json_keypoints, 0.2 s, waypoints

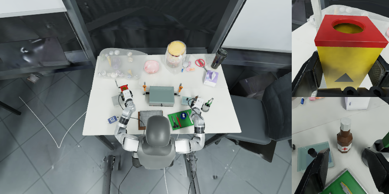R 366 -313 111, 82 -32 -47, -36 -93 0, 51. L 416 237 142, 88 40 -27, 41 -91 0, 52. Camera -173 44 1160, 47 3 -88, 5 -100 -1
{"right": {"points": [267.0, -274.2, 167.4, 378.6, -279.5, 111.1, 352.8, -345.5, 110.8]}, "left": {"points": [311.0, 189.6, 174.5, 431.1, 204.3, 142.2, 401.5, 269.9, 142.2]}}

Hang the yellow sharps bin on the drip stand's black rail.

{"right": {"points": [267.8, -274.8, 167.7, 379.5, -279.6, 111.4, 353.7, -346.1, 110.9]}, "left": {"points": [316.5, 186.9, 175.9, 434.6, 205.9, 144.2, 410.4, 260.9, 144.3]}}
